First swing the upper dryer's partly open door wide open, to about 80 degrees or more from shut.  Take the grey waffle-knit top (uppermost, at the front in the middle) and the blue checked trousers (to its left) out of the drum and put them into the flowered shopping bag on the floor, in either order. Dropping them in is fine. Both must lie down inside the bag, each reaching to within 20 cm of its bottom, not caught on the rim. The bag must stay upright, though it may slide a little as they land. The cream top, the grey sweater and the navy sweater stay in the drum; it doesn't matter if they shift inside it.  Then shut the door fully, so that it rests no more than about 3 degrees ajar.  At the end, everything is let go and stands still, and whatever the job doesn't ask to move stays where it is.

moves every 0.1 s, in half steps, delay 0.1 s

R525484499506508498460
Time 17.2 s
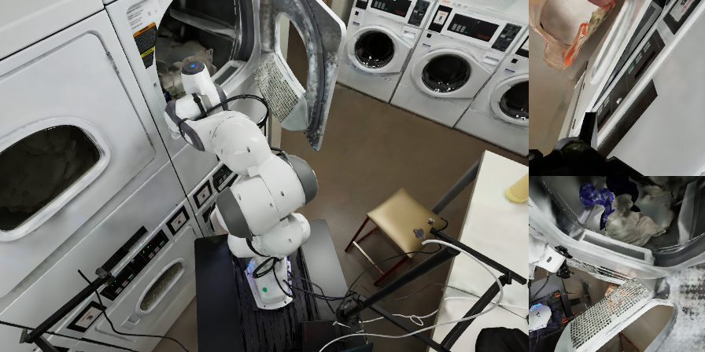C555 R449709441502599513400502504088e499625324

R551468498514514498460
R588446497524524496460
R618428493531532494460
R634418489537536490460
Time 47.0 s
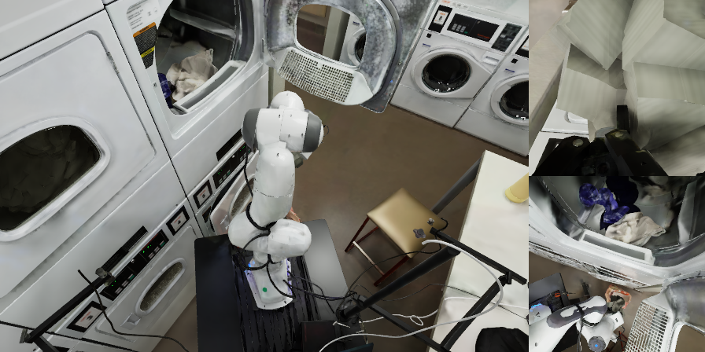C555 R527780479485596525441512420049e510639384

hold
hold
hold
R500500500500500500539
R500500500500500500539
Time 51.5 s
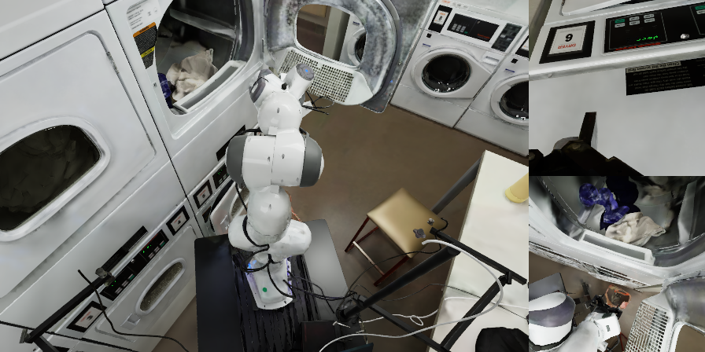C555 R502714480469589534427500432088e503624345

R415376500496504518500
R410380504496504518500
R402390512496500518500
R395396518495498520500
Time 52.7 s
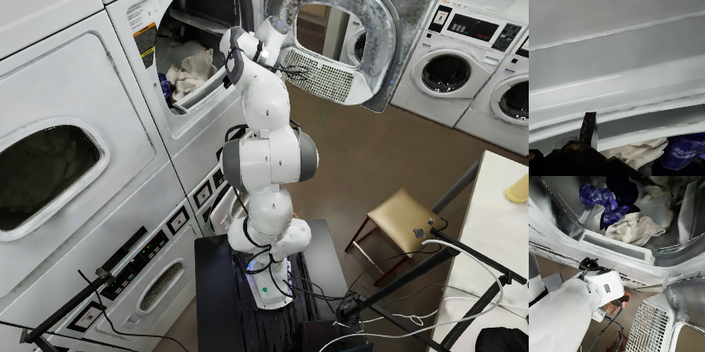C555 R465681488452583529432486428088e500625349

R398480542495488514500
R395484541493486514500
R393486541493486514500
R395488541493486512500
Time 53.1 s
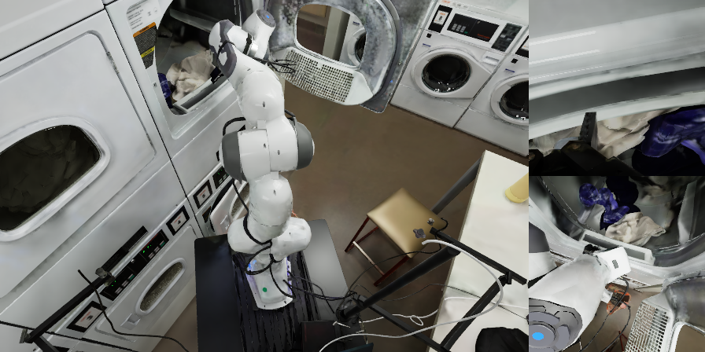C555 R453680493448582525437484424088e499626357

R393494540493488512500
R390498538492488510500
R393500535492488510500
R393506533492488508500
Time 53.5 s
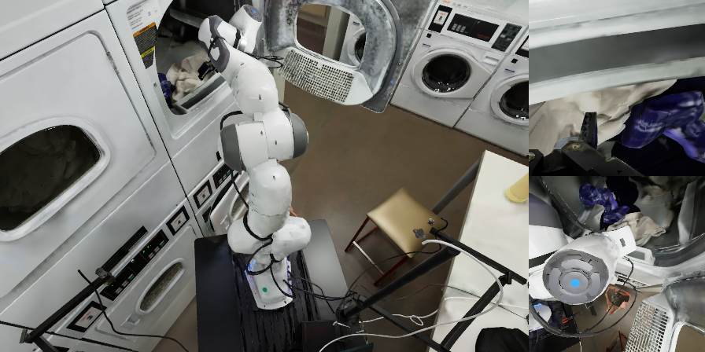C555 R438680498444580520443480421088e497630367

R394512531491488506500
R398514528491488505500
R397522526490488501500
R399530525491488498500
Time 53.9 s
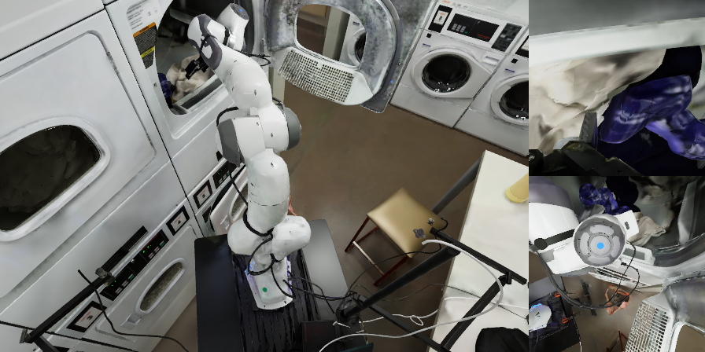C555 R424683502441580514448475418088e493635377

R402532522491488498500
R402538520491490496500
R404538520491490496500
R408536519493490496500
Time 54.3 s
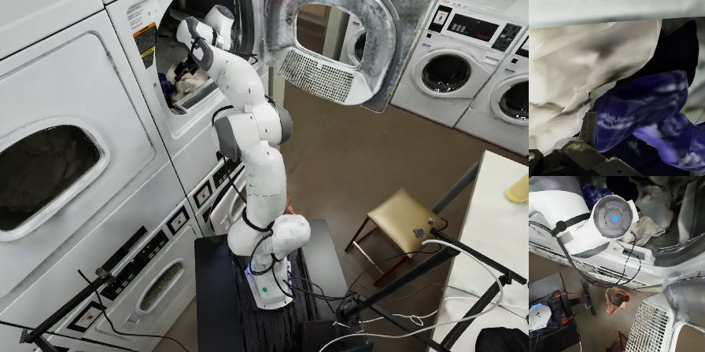C555 R411689504442581508452473417088e489641386

R427526514495492497500
R437522511495494497500
R446516508495494497500
R450514505495494497500
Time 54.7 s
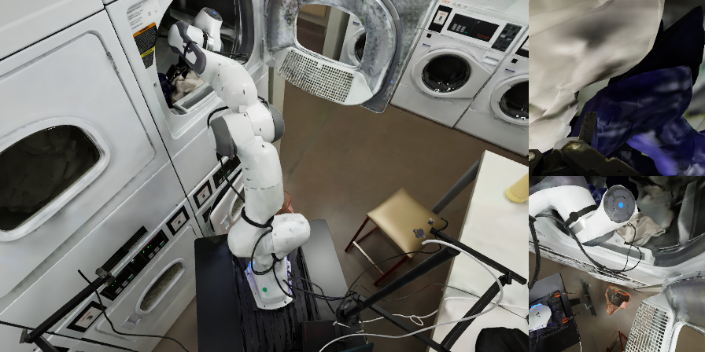C555 R404693506443582504454472416088e485647392

R451512503495496497500
R453512502
R459510501
R460508498498496499500
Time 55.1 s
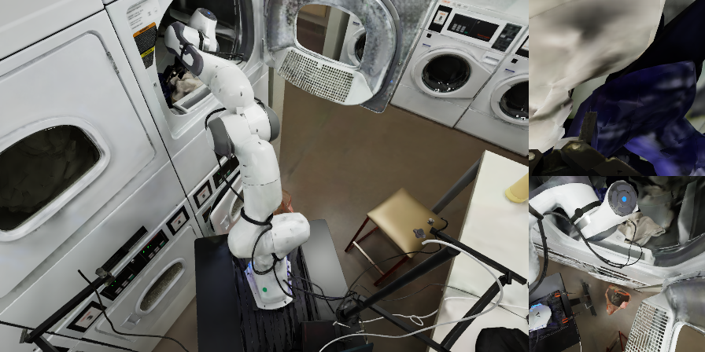C555 R399696508443582502455471416088e483652396

R464506495
R464506495
R465506495498496499500
R471504493
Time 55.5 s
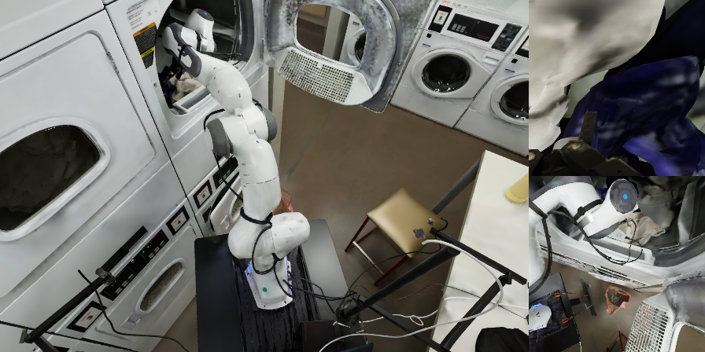C555 R396697508443582501456471415088e481654398

R475502492
R479500493
R481500491
R480498489
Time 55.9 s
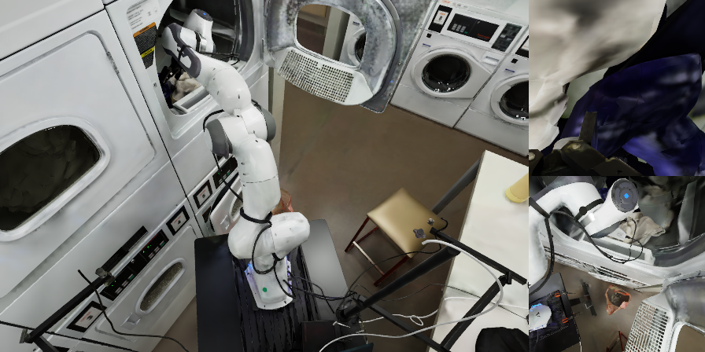C555 R395697509443582501456470415088e480656399

R483500490
R488500495
R498502499
R502502501
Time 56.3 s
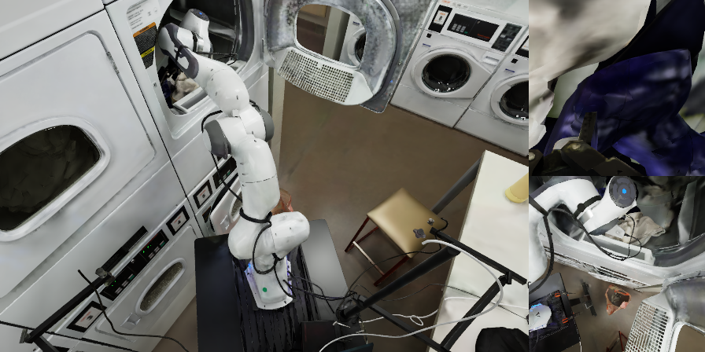C555 R392697507444583500457470415088e479657399

R505502503
R504500501
R504500501
hold
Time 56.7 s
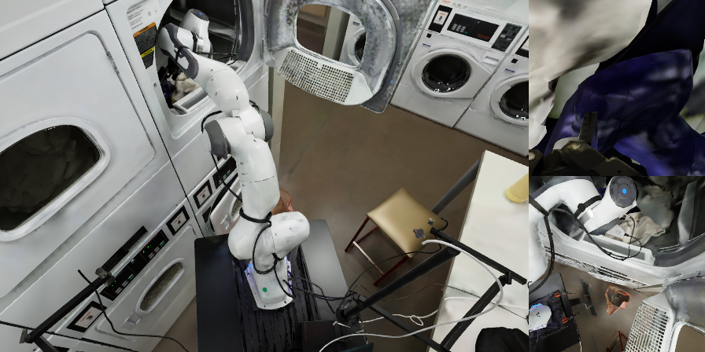C555 R393697508444583500457470415088e479657399

hold
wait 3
R484522496
R470544496498502499500
R459562495
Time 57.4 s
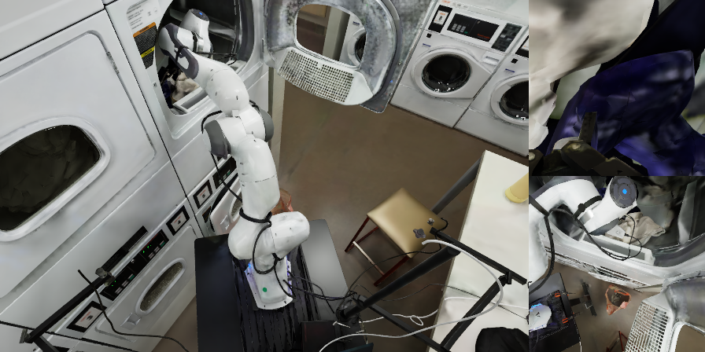C555 R392699507444583499457470415088e479658399

R454572498498506501500
R457568501500506500500
R465560501500506500500
R473544501
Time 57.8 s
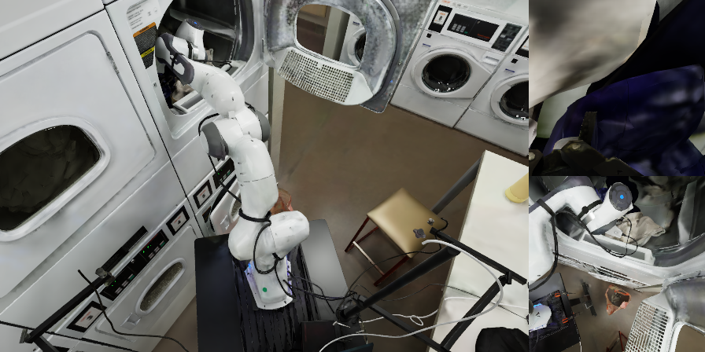C555 R386708506444583498456468416088e476660400

R482532503
R486526502
R490524503
R492524502
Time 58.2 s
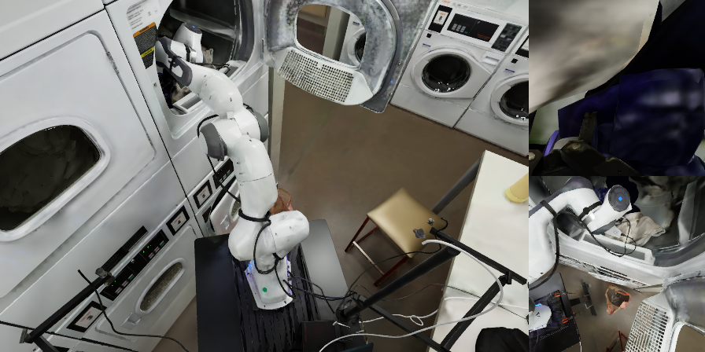C555 R384709506444583498456468416088e475661401

R492522502
R492522502502504499460
R492522502502504499460
R493522498500504500460
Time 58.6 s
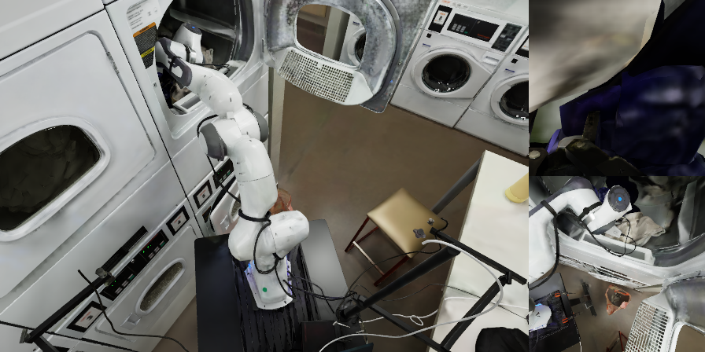C555 R384710508444583500455469416074e475661400

R495518491498502499460
R494516485498500499460
R496516486498498499460
R496516486496498499460
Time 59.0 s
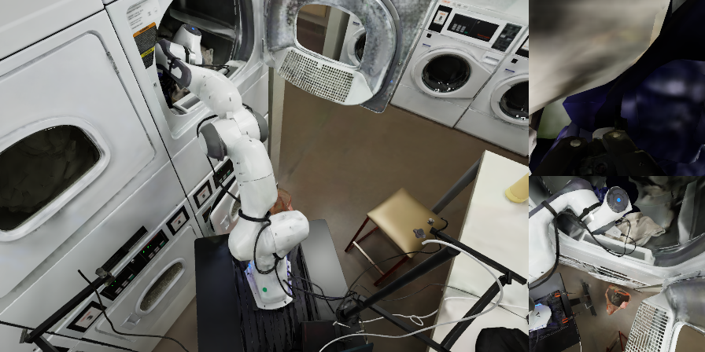C555 R384710508444583501454470417051e475661400

R496516486496498499460
R496516486496498499460
R496516486
R496516486
R496516486
R496516486
R506486490500498506490
R514456492502496516490
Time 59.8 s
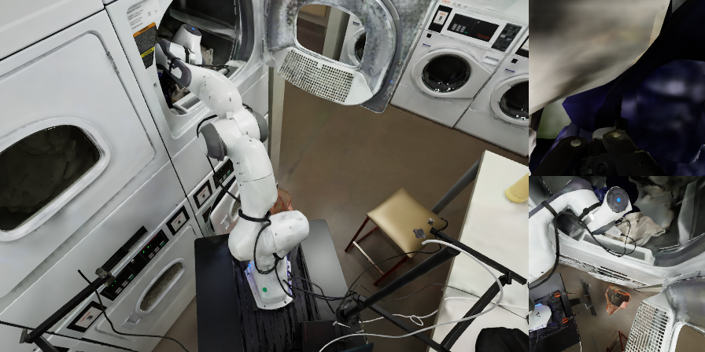C555 R384710508444583501454470417051e476660400

R526418495507494525490
R534382497511492534490
R545354498517492539490
R550338495521494540490
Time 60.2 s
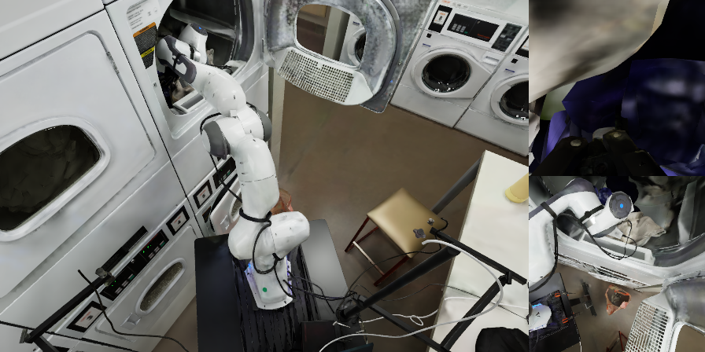C555 R385704510436577503457467416051e479657399

R553336490523496539490
R552340486525498537490
R554344483526500534490
R555348483528504534490
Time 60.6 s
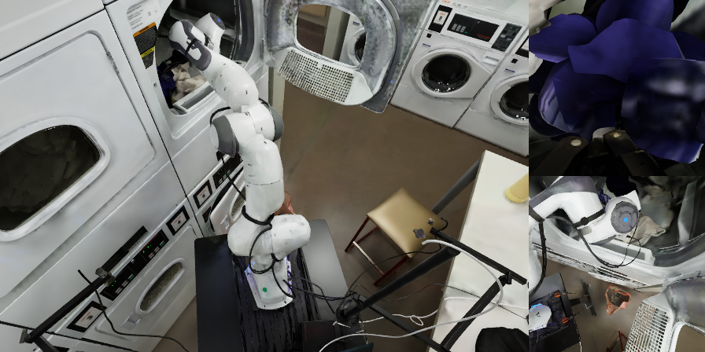C555 R393681512422562510463468413051e487648394

R559348482531508531490
R563350481531512529490
R566352478532514527490
R570352475533518524490
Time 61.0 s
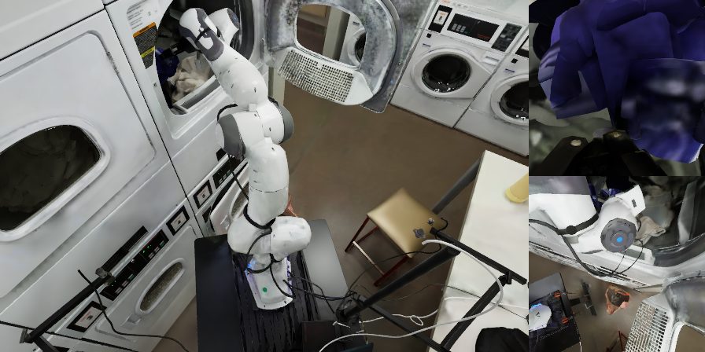C555 R401663513415548522462473412051e493640385

R572354476535520522490
R574356476534522520490
R574356474536522517490
R574356476538524517490
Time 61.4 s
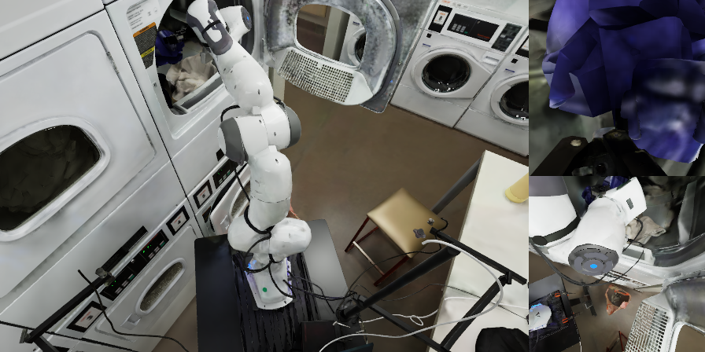C555 R410647513414537536455480413051e495634376

R553390475530516511490
R532426475521510507490
R515454477514504505490
R506466484510500506490
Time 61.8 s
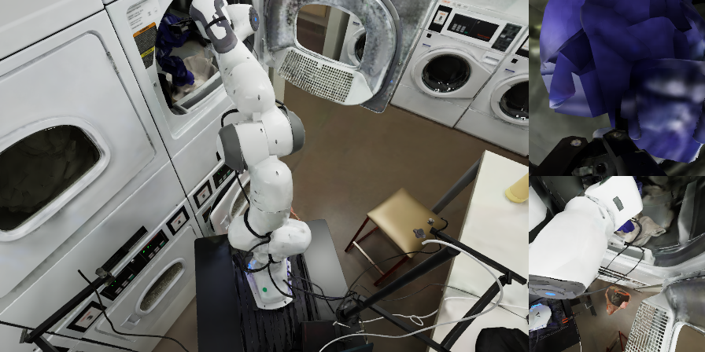C555 R417636512417530547448487416051e496630367

R503466487509498504490
R503462487509498504490
R503460487509498504490
R501468489507500502490
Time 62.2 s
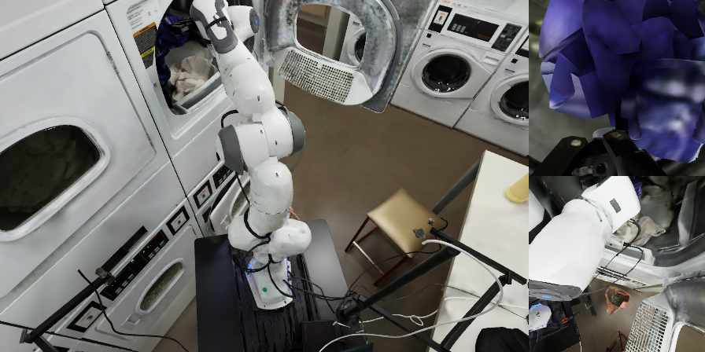C555 R418634511417527548448489415051e496629366

R500482494
hold
R501506502
R501508504
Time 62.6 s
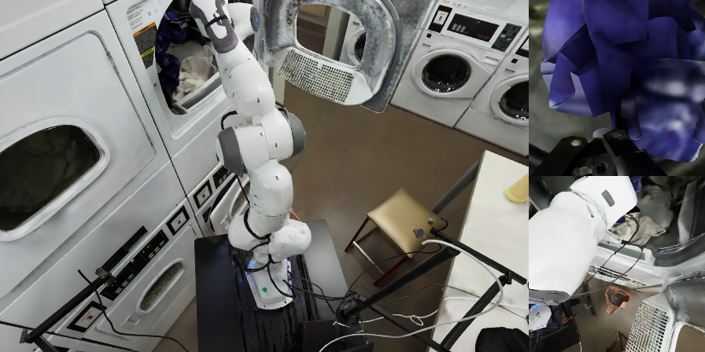C555 R418631510417526549448491415051e496629364

R499506502
hold
hold
R499498502
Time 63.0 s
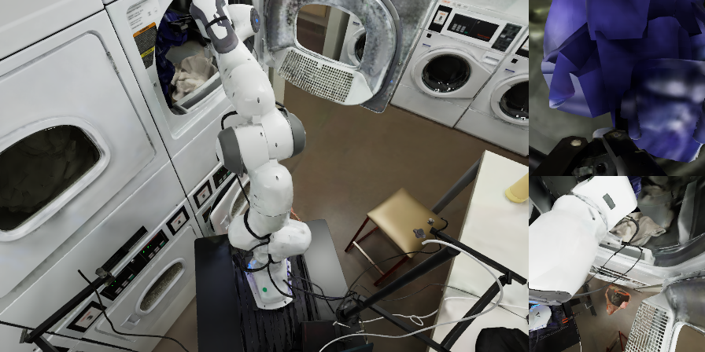C555 R418632510417526548448490415051e496629364

R499498502
R499498502
R499498502
R499498502
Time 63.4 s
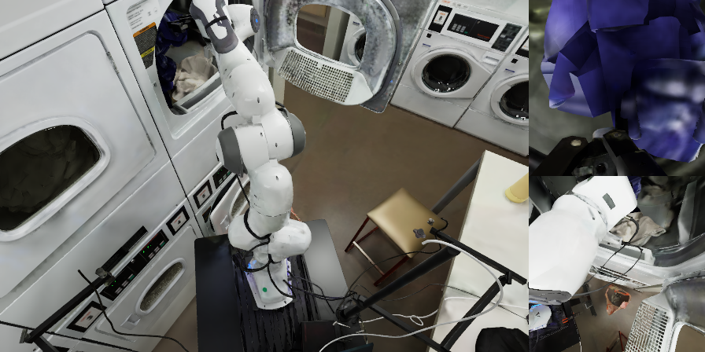C555 R418632510417526548448490415051e496629364

R499498502
R499498504
R499498504
R499498502
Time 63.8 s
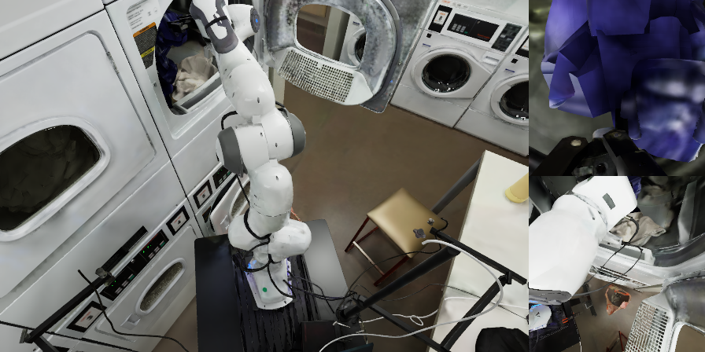C555 R418632510417526548448490415051e496629364

R499498502
R499498502
R499498502
R499498502
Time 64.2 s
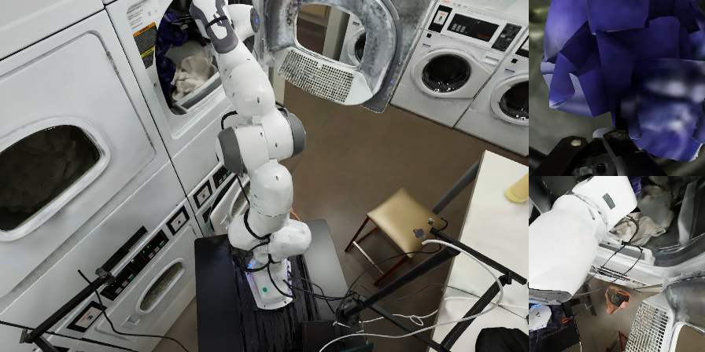C555 R418632510417526548448490415051e496629364

R499498502
hold
hold
hold
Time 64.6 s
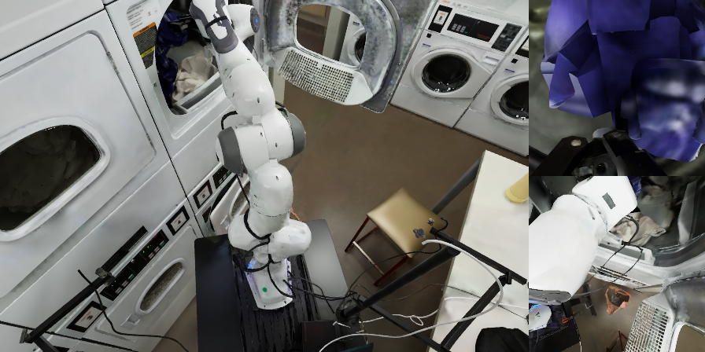C555 R418631510417526548448490415051e496629364

hold
hold
hold
hold
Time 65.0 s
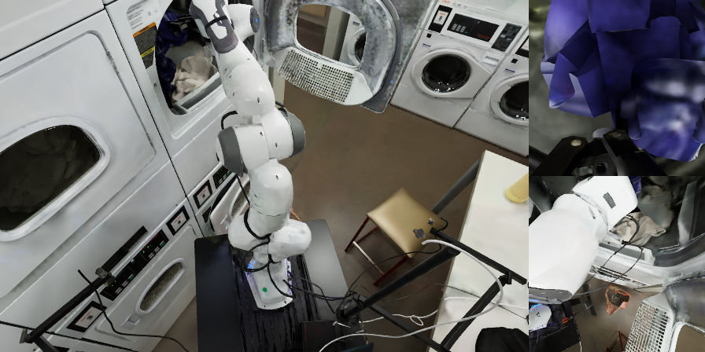C555 R417631510416526548448490415051e496629364

hold
hold
hold
hold
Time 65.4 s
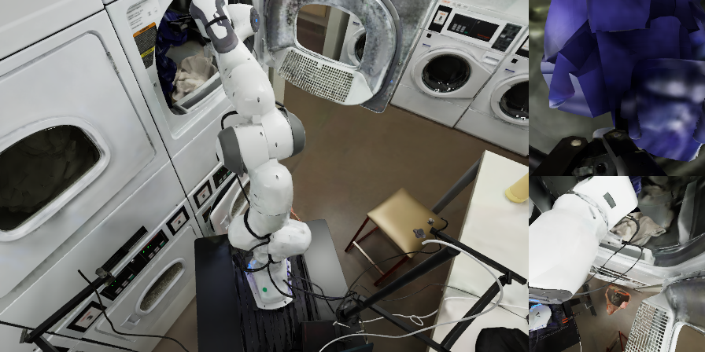C555 R417631510416526548448490415051e496629365

hold
hold
hold
hold
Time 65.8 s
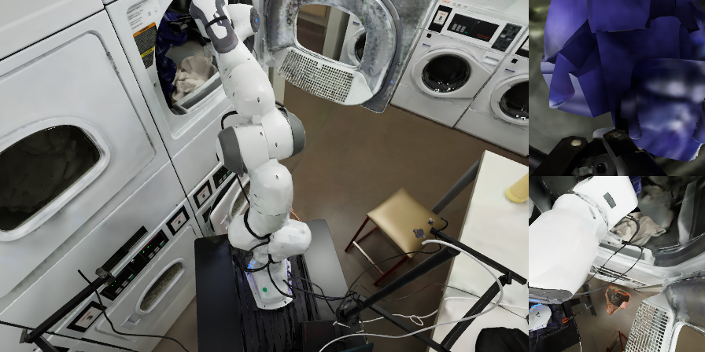C555 R417631510416526548448490415051e496629364

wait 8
R525486487502510501490
R548472472507520502490
R553470465506520500490
R564470447508524498490
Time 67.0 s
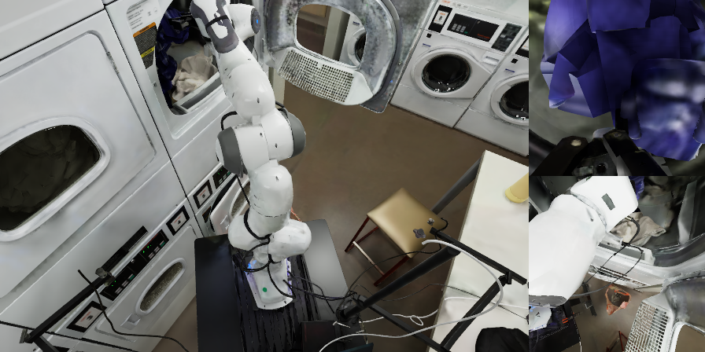C555 R421627511419523554443491418051e496628361

R574472436509528495490
R581476432509532495490
R588482426509532494490
R591488423506530492490
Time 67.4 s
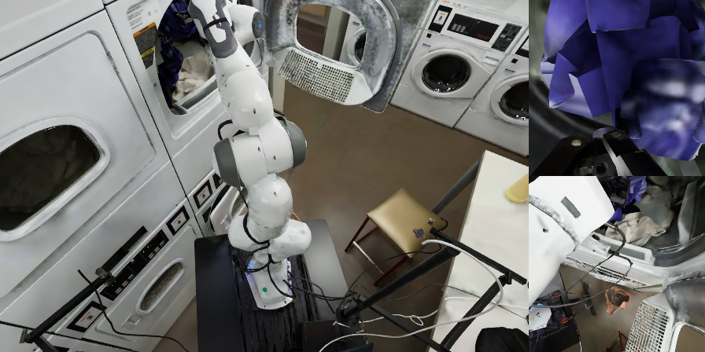C555 R430620505427520566432494427051e495625350

R595492422506528490490
R597500424501526489490
R598506426497524490490
R598510426494522491490
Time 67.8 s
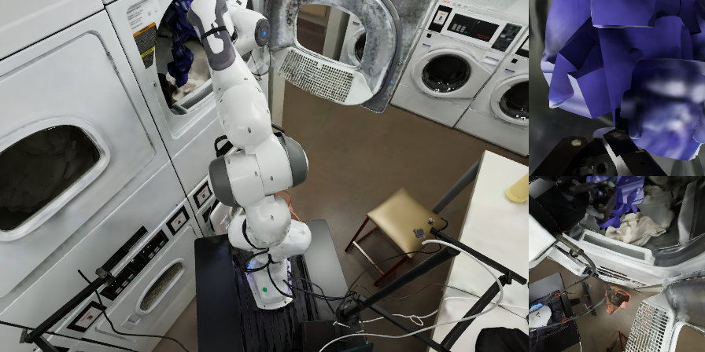C555 R441616498436519574424498435051e494624338

R598518428491518488490
R598524428486516487490
R596528426484512486490
R594534427482508486490
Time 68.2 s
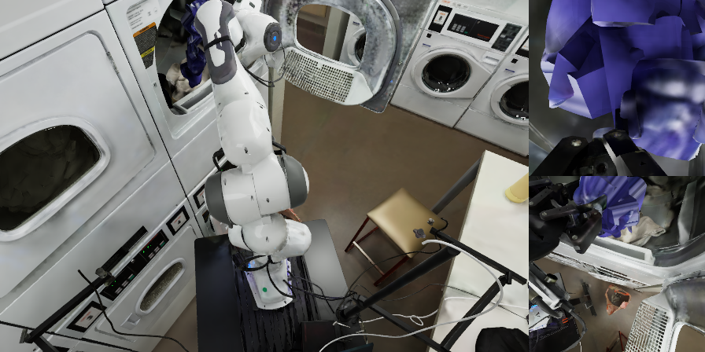C555 R454614491443522579419500442051e493625327

R594536427480508487490
R593540429480506487490
R591546430478506487490
R587554433477506485490
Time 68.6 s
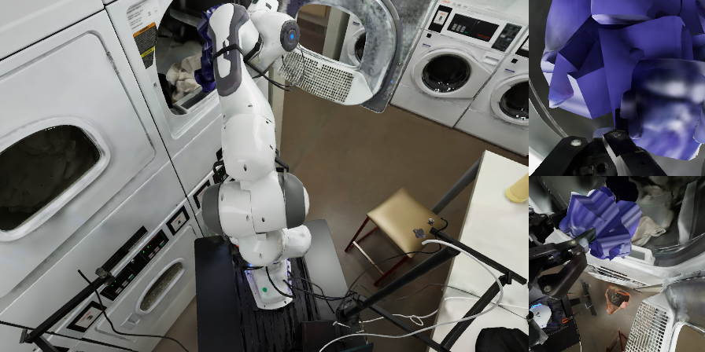C555 R469616482448531579417500445051e492627318

R586558435477506485490
R583568440477506485490
R580578445477506485490
R577584448475506486490
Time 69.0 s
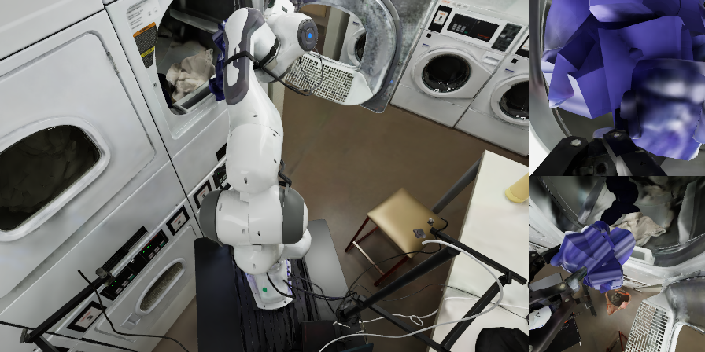C555 R482622476451540578416501446051e492628314

R570594452475504484490
R565598457475504484490
R560602461477504483490
R555606464477502485490
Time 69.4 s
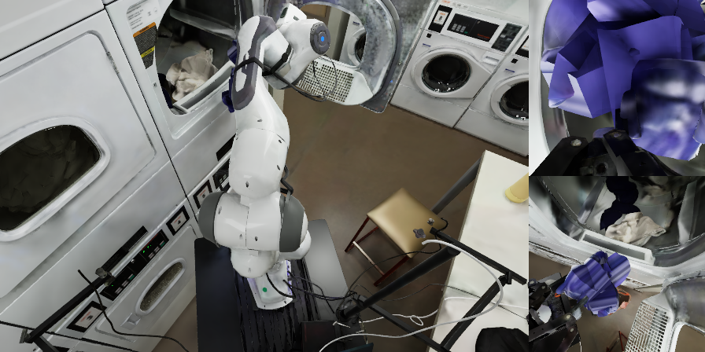C555 R492633472455550574415502448051e491629312

R551610467479502485490
R547610468479500483490
R545612473481498482490
R541614476481496482490
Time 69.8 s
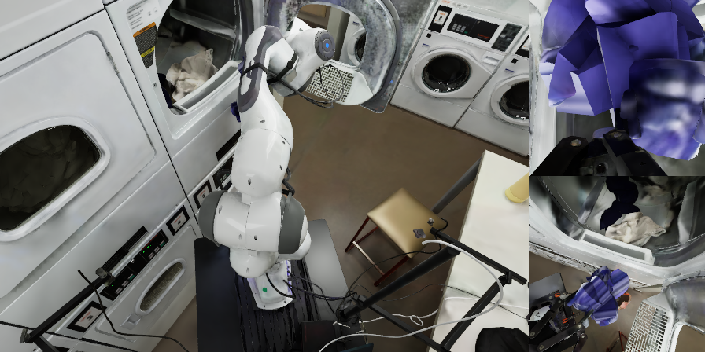C555 R498646470459559570414502449051e491628312

R540614479481496482490
R539616483481496482490
R538618488481496482490
R539616490481496482490
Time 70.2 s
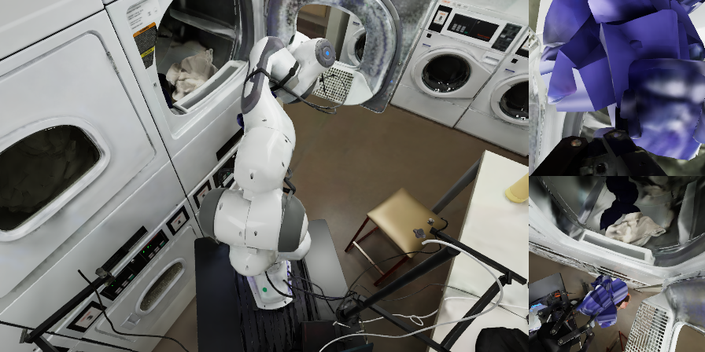C555 R502658469461565565415502447051e492628313

R539616491483496482490
R542614493483496484490
R542612493485496483490
R542612493485496483490
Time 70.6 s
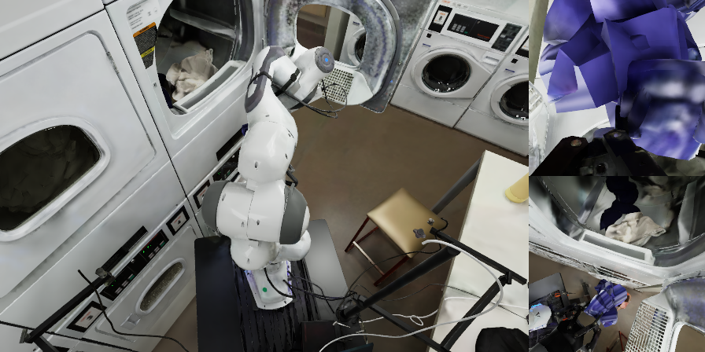C555 R506675469464573558416502445051e493627318

R540614493485496481490
R540612493485496481490
R538612494485496481490
R536612494485496483490
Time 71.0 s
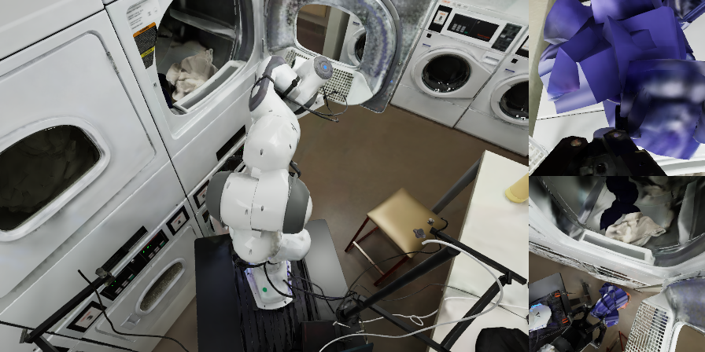C555 R510690470468579552417503444051e495625323

R533612493485496483490
R531614494485496483490
R529614494485494483490
R528612495485494483490
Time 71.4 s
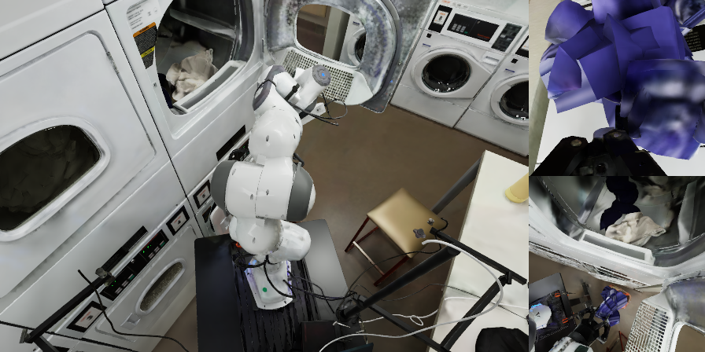C555 R514704470471584547418504443051e497624330

R526612495485492483490
R524612496487492483490
R524612496487492483490
R522612496488492485490
